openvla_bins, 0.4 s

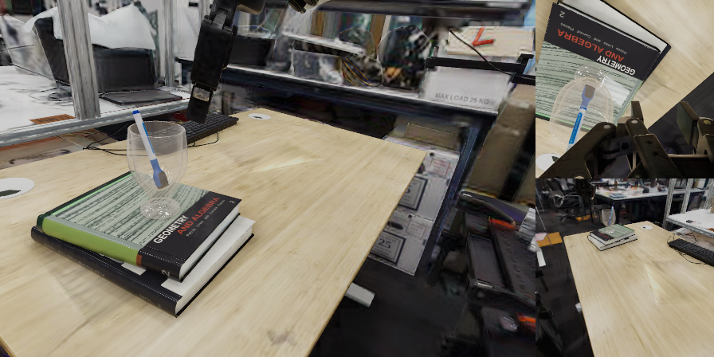R -79 -81 363, -32 89 33, 11 38 -92, 37. Camera 346, 11 -90 -43

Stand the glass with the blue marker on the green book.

128 128 128 128 128 128 108
